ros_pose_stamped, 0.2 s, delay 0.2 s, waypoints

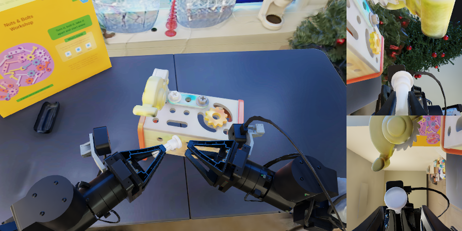R 205 4 218, 54 84 9, 5 7 -100, 38. L 202 72 231, 56 -83 -4, -8 -10 99, 12. Camera 15 71 631, 55 -8 -83, -12 -99 1
right_pose: {position: {x: 0.2045, y: 0.0036, z: 0.2180}, orientation: {x: -0.647, y: 0.190, z: -0.209, w: 0.708}}
right_gripper: {position: 0.0376}
left_pose: {position: {x: 0.2019, y: 0.0725, z: 0.2306}, orientation: {x: 0.701, y: 0.170, z: 0.242, w: 0.648}}
left_gripper: {position: 0.0121}

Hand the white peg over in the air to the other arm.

right_pose: {position: {x: 0.2172, y: 0.0213, z: 0.2305}, orientation: {x: -0.642, y: 0.183, z: -0.206, w: 0.715}}
right_gripper: {position: 0.0383}
left_pose: {position: {x: 0.2022, y: 0.0733, z: 0.2310}, orientation: {x: 0.704, y: 0.170, z: 0.240, w: 0.647}}
left_gripper: {position: 0.0006}
